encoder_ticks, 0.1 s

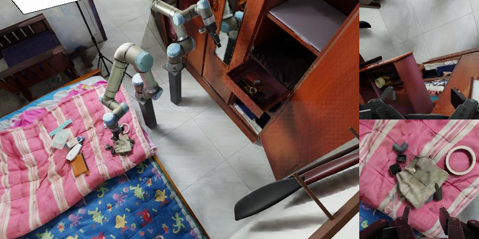R joints 4 -82 130 -138 -89 -100, 167 -612 229, 2 1 -100, -24 97 0, 47. L joints 78 -129 114 -110 -86 -66, 366 286 639, 58 -4 -82, -67 55 -50, 88. Camera 976 -817 1888, -30 33 -89, 75 66 -1
2090,1110,3531,475,1040,912,47,2938,575,3343,794,1071,1301,88

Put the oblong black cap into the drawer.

2026,1216,3497,404,1035,864,47,2938,575,3343,794,1071,1301,87
